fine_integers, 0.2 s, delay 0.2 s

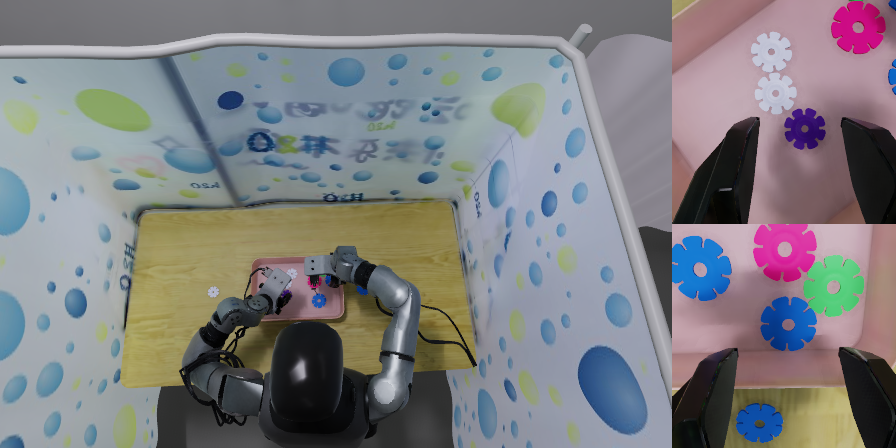R 298 -24 66, -2 17 -98, 100 4 -2, 50. L 248 113 68, 48 -30 -83, -54 -84 -1, 40. Camera 44 -23 1134, 36 0 -93, 4 -100 2
29764,-2375,6634,-20797,-21613,-1633,4970,24846,11326,6815,27439,-8110,8524,4012

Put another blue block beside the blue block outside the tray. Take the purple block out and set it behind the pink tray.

29945,-2452,6611,-20819,-21690,-1661,4983,24771,10939,6683,27331,-8129,8477,3991
